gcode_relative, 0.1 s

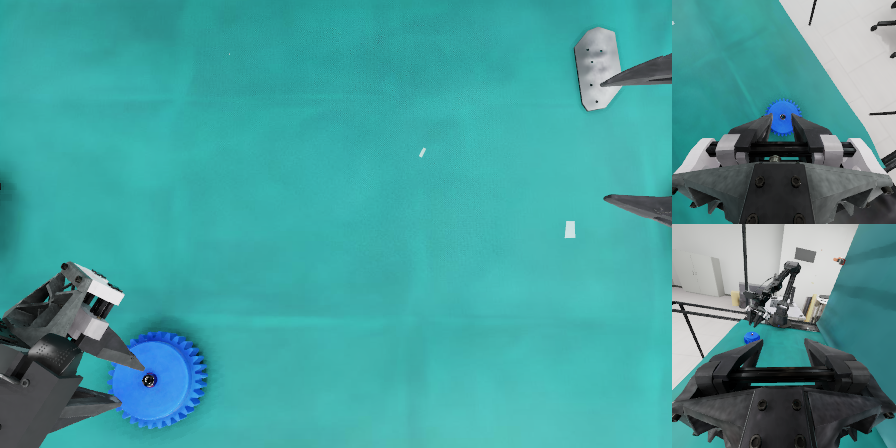R 0 -182 298, 0 100 -3, 98 1 18, 70. L -163 196 118, -29 -53 -80, -86 51 -3, 30. Camera -133 2 686, 20 1 -98, 0 -100 -1

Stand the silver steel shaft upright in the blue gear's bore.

T2 G91 G1 X0.1 Y0.3 Z2.9 A0.0 B0.0 C0.0 S30.3
